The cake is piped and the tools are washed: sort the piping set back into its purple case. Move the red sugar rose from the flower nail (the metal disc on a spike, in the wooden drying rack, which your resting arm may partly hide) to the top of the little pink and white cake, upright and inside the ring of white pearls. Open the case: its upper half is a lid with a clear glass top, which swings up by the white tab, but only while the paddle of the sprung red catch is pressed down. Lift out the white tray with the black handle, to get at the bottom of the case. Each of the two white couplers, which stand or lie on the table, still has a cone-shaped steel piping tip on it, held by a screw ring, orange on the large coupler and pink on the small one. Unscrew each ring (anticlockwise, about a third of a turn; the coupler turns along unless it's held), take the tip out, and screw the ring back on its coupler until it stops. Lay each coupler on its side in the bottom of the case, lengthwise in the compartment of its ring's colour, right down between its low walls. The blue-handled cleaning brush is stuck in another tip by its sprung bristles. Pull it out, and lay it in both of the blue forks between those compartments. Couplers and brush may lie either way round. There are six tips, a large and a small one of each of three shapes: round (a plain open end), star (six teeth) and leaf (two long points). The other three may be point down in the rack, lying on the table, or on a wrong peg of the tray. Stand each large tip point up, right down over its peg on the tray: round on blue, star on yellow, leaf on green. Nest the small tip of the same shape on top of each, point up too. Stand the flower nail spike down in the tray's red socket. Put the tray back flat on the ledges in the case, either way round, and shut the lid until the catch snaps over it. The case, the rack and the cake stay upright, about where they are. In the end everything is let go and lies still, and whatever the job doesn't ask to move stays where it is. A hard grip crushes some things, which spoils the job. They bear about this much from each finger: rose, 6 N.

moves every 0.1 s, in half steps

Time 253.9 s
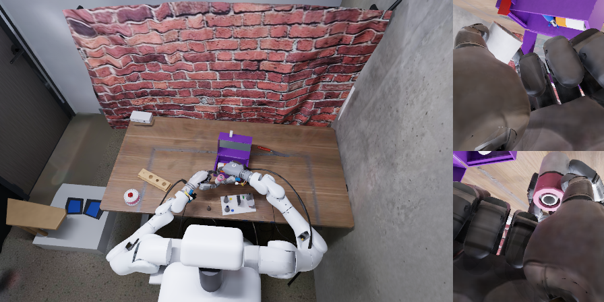C556 R501824417465593508539522411034e599792318 L496833418578562509495491599035e396801308

hold
hold
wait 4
R501502498497504501490 L501500498501496498490
R499502497497510501490 L501500498503490499490
R499502497496516500490 L501500498504486500490
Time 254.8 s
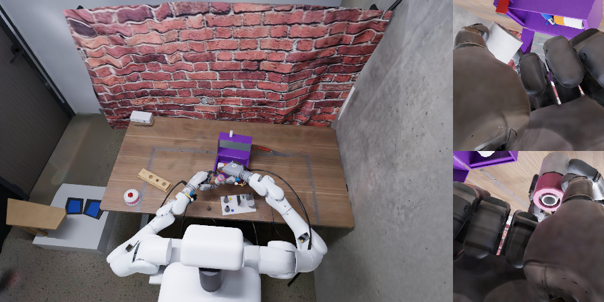C556 R501825417465593509534521409033e598793316 L496833418577562514491489599035e397802306

R499500497493518501490 L501500498505484498490
R499500497492518503490 L501500498505484498490
R499502497494520504490 L502500496505482498490
R499502497495520502490 L502500496503482497490
R500502496493520501490 L502502496503482497490
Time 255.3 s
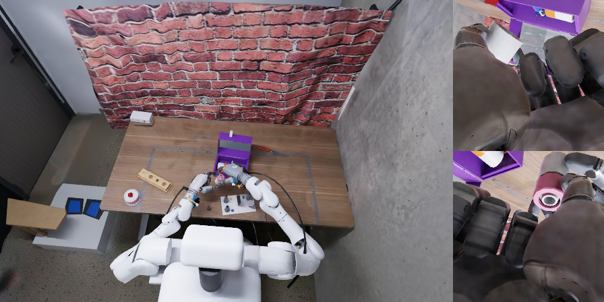C556 R501824417465593510518517403033e595797312 L496832418575560528476485596035e401805300

R499502497493520501490 L501500498505482498490
R497502497492520503490 L502502496505482498490
R498504495492520503490 L502504496505484498490
R500504496493520501490 L502504496503484497490
R499504497493520501490 L501504498503482497490
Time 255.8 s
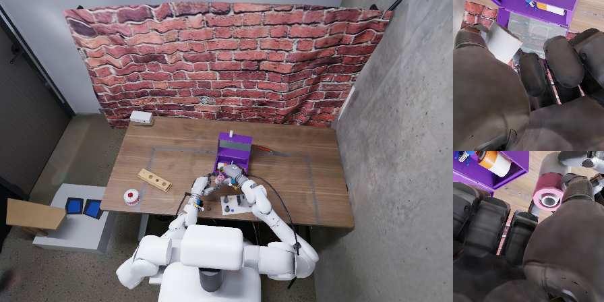C556 R501824417466593511501512401033e590801309 L496832417571557542462481590035e408809295

R497502497492518503490 L501502498504482500490
R499502497492518503490 L501504498504482500490
R499504497492520503490 L502504496505482498490
R497504497492520503490 L502506496505482498490
R498504495493520501490 L501506498504484500490
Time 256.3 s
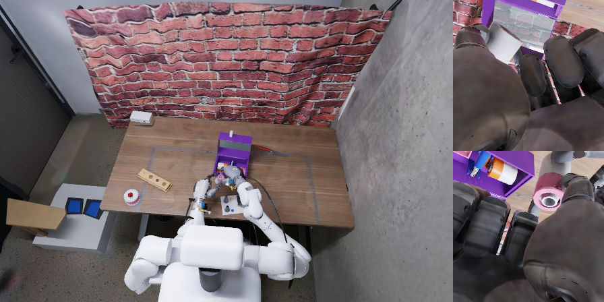C556 R501824416466593512483506402033e583805310 L497832417564554555448477582035e416812291

R497502497493520501490 L501504498504484500490
R495502496492520503490 L501502498505482498490
R497504497492518503490 L501504498503482497490
R496504498492518503490 L501506498503482499490
R496504498492520503490 L498506499504482500490
